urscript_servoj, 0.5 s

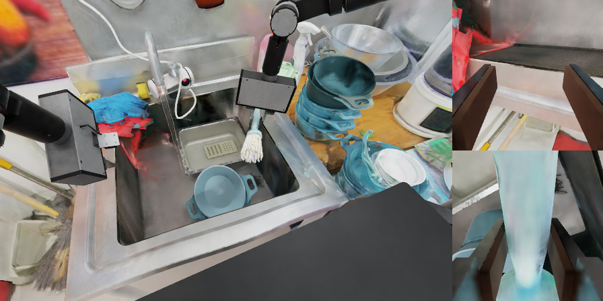R joints 26 72 -35 -88 123 63 85, 526 -281 293, -2 12 -99, -51 -85 -9, 23. L joints -12 88 -9 -112 -80 98 -16, 495 114 379, 41 -9 -91, -91 4 -42, 41. Torso joints 476. Base. Head -22 53. Camera 130 -22 772, 56 -23 -79, -37 -93 1
servoj([0.4491, 1.2522, -0.6082, -1.5315, 2.1459, 1.0910, 1.4770]) # right
rq_move(177) # right
servoj([-0.2145, 1.5381, -0.1573, -1.9592, -1.4001, 1.7018, -0.2785]) # left
rq_move(114) # left
set_torso([0.476])
set_base([0.000, 0.000, 0.0000])
set_head([-0.3840, 0.9254])

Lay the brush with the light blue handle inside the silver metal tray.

servoj([0.2994, 1.3833, -0.6866, -1.3012, 2.1335, 0.9181, 1.8704]) # right
rq_move(255) # right
rq_move(116) # left
set_base([0.000, 0.000, 0.0003])
